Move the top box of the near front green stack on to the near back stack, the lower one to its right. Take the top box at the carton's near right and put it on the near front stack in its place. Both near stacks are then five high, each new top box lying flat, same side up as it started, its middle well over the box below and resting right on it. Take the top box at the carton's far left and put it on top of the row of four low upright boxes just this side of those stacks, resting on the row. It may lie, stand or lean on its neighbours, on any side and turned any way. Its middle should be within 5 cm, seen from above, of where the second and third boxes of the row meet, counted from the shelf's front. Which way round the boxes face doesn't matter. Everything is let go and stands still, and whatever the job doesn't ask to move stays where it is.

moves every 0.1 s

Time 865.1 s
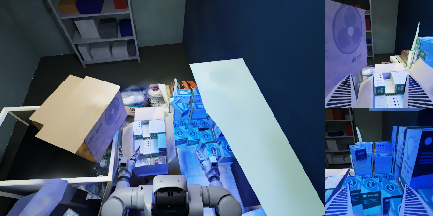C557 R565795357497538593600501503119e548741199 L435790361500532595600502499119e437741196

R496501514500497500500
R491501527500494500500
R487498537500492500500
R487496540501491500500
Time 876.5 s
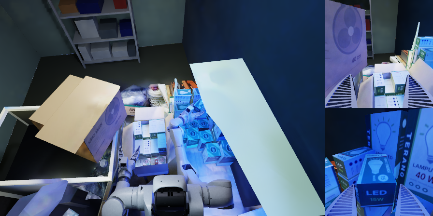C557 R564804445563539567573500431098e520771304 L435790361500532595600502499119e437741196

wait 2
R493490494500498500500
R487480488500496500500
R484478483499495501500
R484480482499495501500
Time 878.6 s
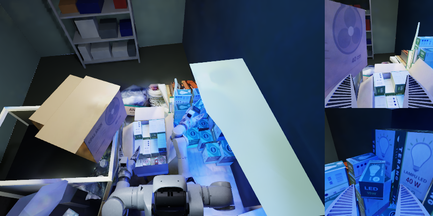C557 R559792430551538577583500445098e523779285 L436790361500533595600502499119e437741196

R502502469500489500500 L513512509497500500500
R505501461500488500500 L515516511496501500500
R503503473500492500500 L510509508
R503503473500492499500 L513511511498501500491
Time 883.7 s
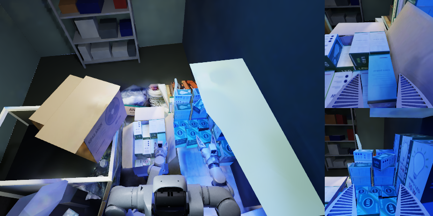C557 R565789377495533594600500505098e571764214 L486853393502566575600499499084e450789255

L500510506
L500509502
L499507500e493501506
L499506500e492501506
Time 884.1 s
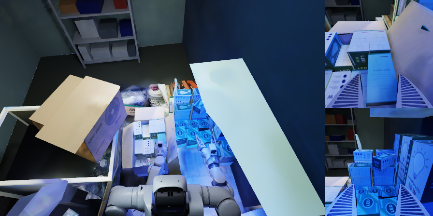C557 R565789377495533594600500505098e571764214 L486855394502565576600498499084e449789256

L496507500
L495508499
L493508498
L491509498
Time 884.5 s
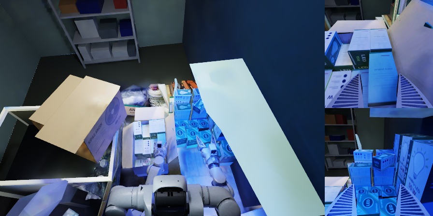C557 R565789377495533594600500505098e571764214 L485857395502565576600498499084e447790256

L493507498499499501495
L495505497499499501495
L496504498499499501490
L497503498499500501490
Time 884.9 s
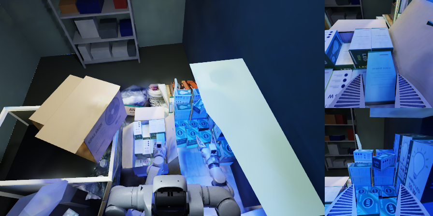C557 R565789377495533594600500505098e571764214 L484858394502565576600498499073e447790256

L497503498499500501490e496500502
L497502498499500501490
L498501499499500500490
L499501499500500500490
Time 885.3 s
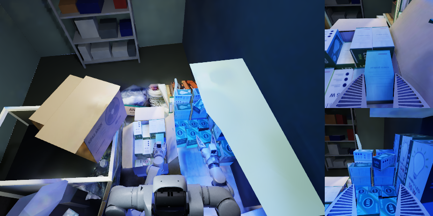C557 R565789377495533594600500505098e571764214 L483859394501566575600499499066e446790257

L500501500500500500495
L500501500500500500495
L500495499500500500495
L500489498500500500505
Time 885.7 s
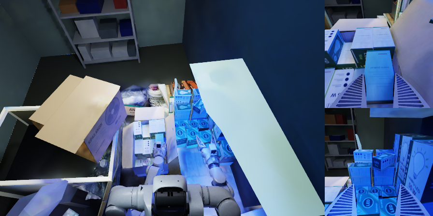C557 R565789377495533594600500505098e571764214 L483858394501566575600499500066e446790256

L500479496
L500474495
L500477496
L500482496
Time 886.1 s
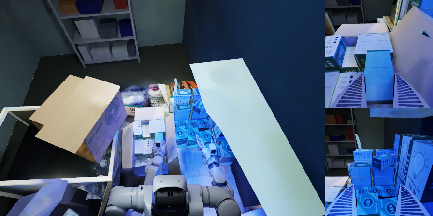C557 R565789377495533594600500505098e571764214 L483850392501566575600499499066e446789255

L500490498
L501496499
hold
hold
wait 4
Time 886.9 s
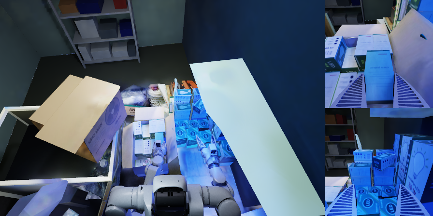C557 R565789377495533594600500505098e571764214 L483848392501566575600499499066e446789255

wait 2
L497483500500503500500
L495467500500507500500
L495451505500512500500
L499443508500515500500
